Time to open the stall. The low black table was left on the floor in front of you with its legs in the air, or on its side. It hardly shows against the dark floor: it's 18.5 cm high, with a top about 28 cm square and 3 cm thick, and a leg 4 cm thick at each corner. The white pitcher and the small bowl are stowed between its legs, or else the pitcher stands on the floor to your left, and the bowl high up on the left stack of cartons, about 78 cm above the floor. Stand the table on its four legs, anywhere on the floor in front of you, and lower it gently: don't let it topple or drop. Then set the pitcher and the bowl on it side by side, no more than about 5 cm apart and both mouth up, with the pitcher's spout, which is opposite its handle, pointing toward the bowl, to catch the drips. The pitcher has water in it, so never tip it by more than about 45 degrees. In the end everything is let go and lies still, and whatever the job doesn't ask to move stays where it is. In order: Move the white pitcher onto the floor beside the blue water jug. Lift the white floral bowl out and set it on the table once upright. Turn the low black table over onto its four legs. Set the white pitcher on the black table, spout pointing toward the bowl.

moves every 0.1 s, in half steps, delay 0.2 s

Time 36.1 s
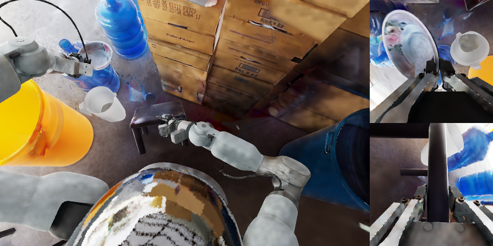C573 R465724322429558541487432573031e596667246 L399672366507588547473547416009e371561255

R545516472539488510490e533502431
R553526473537488512490e527504432
R561532476537488512490
R571540479537488512490
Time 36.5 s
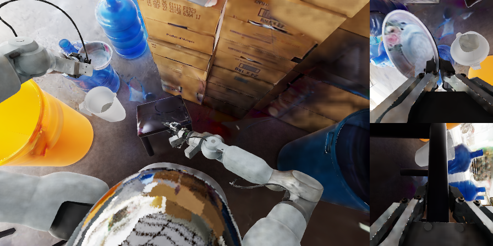C573 R473728315421540547486414549031e603667233 L399672366507588547473547416009e371561255

R573550475535488512490
R581566474535488514490
R587576477535488514490e469536489
R582576484529492511490e458544500
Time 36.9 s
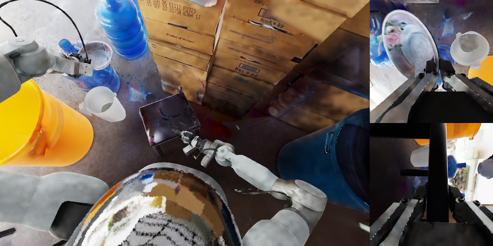C573 R486737308413519546491403522031e605668225 L399672366507588547473547416009e371561255

R575568494525494511490
R558544502519496508490
R542534502514498505490
R522512502508500505490
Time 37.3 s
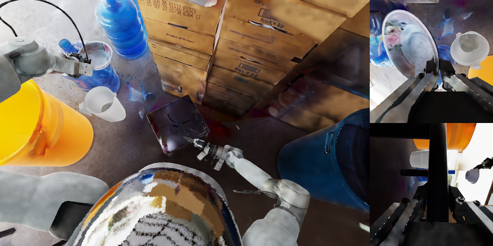C573 R500751303409503541497400502031e597675226 L399672366507588547473547416009e371561255

R507496507
R501486508
R499484508
R499482508
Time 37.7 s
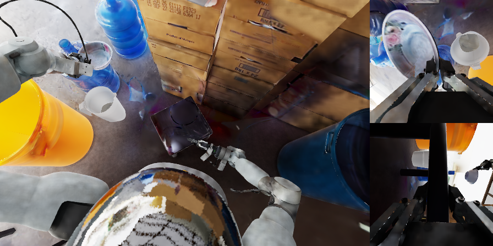C573 R504756302408501540498400498031e593678228 L399672366507588547473547416009e371561255

R499486506
R499488506
R501492506
R502496504
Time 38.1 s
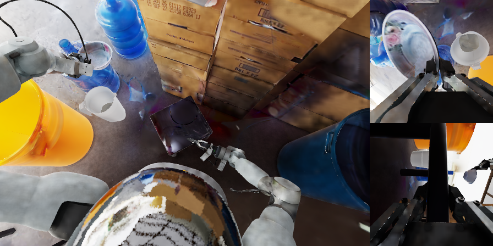C573 R504755302408500540499400498031e593678228 L399672366507588547473547416009e371561255

hold
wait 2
R502516500
R502530500
R498538496
